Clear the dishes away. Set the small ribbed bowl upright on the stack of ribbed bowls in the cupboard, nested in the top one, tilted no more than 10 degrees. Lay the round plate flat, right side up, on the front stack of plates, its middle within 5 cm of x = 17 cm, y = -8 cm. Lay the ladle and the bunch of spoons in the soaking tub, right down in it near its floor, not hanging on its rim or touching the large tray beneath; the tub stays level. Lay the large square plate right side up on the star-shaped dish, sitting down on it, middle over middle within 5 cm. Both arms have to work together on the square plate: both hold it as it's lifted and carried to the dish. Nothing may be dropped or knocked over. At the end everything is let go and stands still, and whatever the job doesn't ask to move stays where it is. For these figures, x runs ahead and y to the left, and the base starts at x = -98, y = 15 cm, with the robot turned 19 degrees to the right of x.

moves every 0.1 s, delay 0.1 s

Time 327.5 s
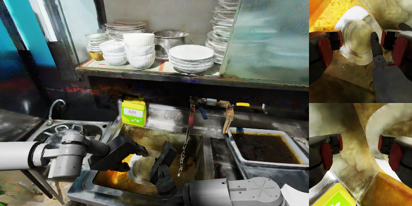C535 R512700393501566575446564445105e572602291 L475681368530585542582454534106e376585303 E500535

R494506496498497501500
R493505498497495501500
R494505499497495501500
R495505499498496501500
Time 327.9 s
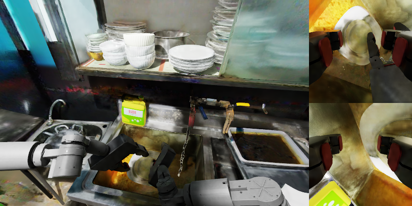C535 R508702392497568573448562441105e573602291 L475681368530585542582454534106e376585303 E500535

R497503499
R497502499499498500500
R496503499498497500500
R495503499498497500500
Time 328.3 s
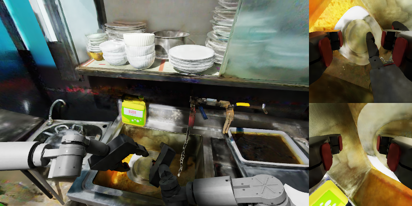C535 R506703392493569572451560437104e576602292 L475681368530585542582454534106e376585303 E500535

R495503499498497501500e506504499
R496502499498497501500e506505499
R497502499
R497502498499498500500
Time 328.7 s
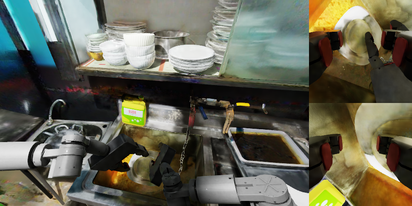C535 R505704392490571570452558434104e577603293 L475681368530585542582454534106e376585303 E500535

R497503498
R497502499499498500500
R497501499498498500500
R498501499
